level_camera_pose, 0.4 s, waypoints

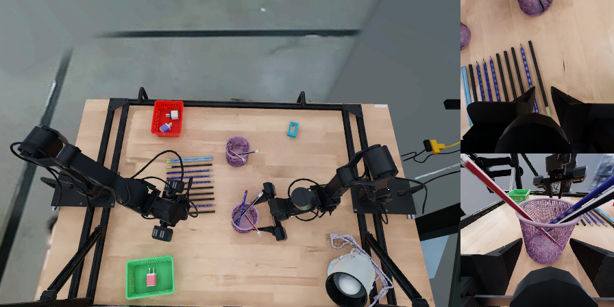R 92 987 207, -92 36 -17, -18 0 98, 76. L -151 993 222, 40 91 6, -20 15 -97, 25. Camera 1036, 1 92 40, 100 -2 0
R523747302408536483482500598076 L462748306540591506480515403025

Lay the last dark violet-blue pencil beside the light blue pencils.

R523747302408536483482500598037 L474742305543590511447534422025
